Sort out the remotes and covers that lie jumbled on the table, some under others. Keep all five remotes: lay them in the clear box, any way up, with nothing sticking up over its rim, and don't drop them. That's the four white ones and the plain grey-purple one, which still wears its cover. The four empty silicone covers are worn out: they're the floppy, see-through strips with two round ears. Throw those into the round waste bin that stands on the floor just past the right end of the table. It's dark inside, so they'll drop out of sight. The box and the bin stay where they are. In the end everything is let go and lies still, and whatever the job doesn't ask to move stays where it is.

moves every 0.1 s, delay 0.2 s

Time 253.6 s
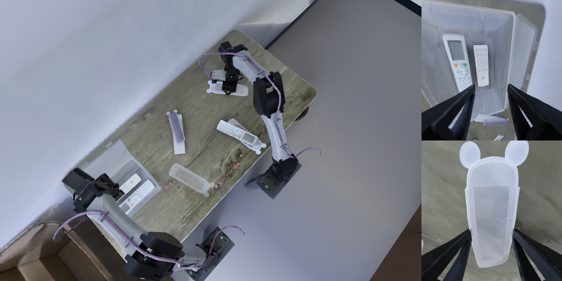C574 R523741390497600500518500598062 L408712263476597507430477567053

R499476503503500501500
R499488502
R498488506504500501500
R497488509505501502500
R496488511506501502500
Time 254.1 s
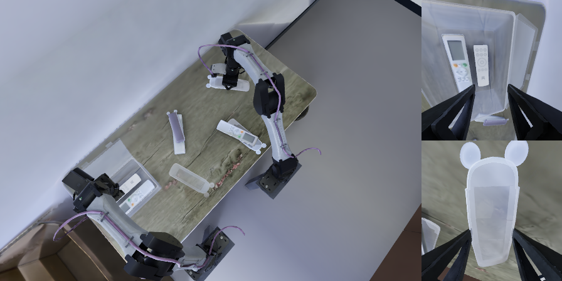C574 R523731390497600500518501598062 L408712263476597507430477567053

R496488511506500502500
R496489510506500502500
R498492508505500502500
R498494506503501501500
R499494504
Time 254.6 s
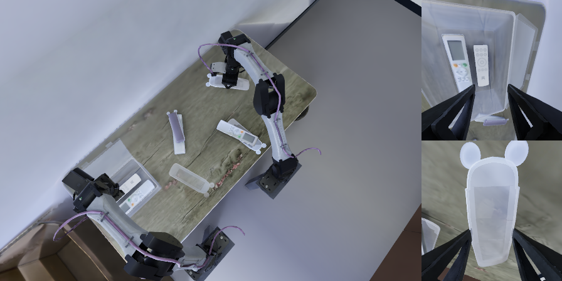C574 R523730391496600502518499598062 L408712263476597507430477567053

R500494502
R501497500
R501499499
R501499499
R501498499
